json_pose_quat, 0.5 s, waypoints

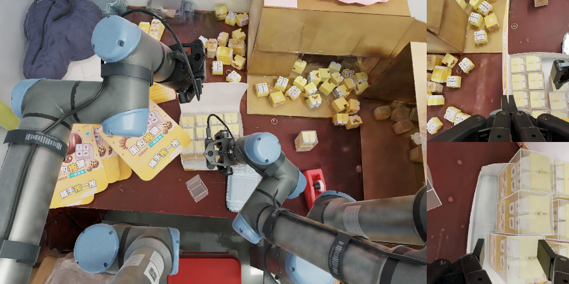R 316 -9 89, 22 38 -90, 94 17 30, 58. L 419 50 340, 31 -39 -87, -95 -13 -28, 1. Camera 20 -16 968, 36 2 -93, 8 -100 1
{"right": {"position": [0.316, -0.009, 0.089], "rotation": [0.032, -0.604, -0.764, -0.225], "gripper": 0.058}, "left": {"position": [0.419, 0.050, 0.340], "rotation": [0.038, 0.707, -0.659, 0.252], "gripper": 0.001}}

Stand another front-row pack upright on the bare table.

{"right": {"position": [0.328, -0.010, 0.099], "rotation": [0.100, -0.625, -0.760, -0.147], "gripper": 0.057}, "left": {"position": [0.419, 0.049, 0.341], "rotation": [0.036, 0.707, -0.659, 0.255], "gripper": 0.000}}
